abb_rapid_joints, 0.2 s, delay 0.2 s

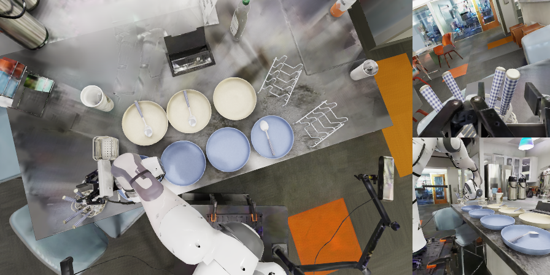R joints 25 32 27 -114 102 123 52, 298 653 143, -34 93 -11, 89 29 -35, 54. Camera 450 206 988, 10 -6 -99, 2 -100 6
MoveAbsJ [24.6,31.7,27.5,-113.8,101.9,123.2,51.6], vmax, fine, tool0;
g_MoveTo 53.9;

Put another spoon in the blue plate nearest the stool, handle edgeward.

MoveAbsJ [25.2,32.5,27.7,-113.2,104.3,123.9,50.3], vmax, fine, tool0;
g_MoveTo 50.4;
